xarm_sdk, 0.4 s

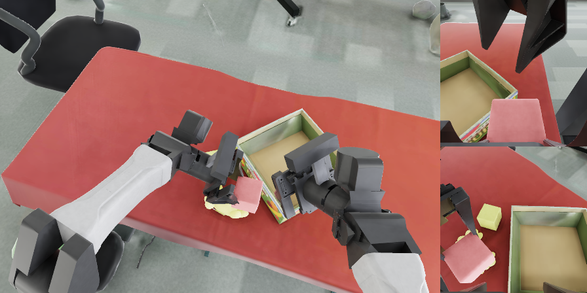R 421 -86 195, 55 53 -64, 72 -69 4, 74. L 402 25 137, 1 -89 -45, -100 -2 0, 49. Camera 151 2 770, 49 14 -86, 28 -96 0
right.set_servo_cartesian([420.9, -86.2, 194.7, 176.3, -50.1, 49.0])
right.set_gripper_position(850)
left.set_servo_cartesian([402.3, 25.1, 136.6, 179.5, -63.2, -88.6])
left.set_gripper_position(564)

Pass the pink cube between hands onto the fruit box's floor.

right.set_servo_cartesian([407.8, -60.5, 216.8, 168.7, -49.7, 77.9])
left.set_servo_cartesian([401.3, 22.2, 142.7, 180.2, -64.3, -89.9])
left.set_gripper_position(82)
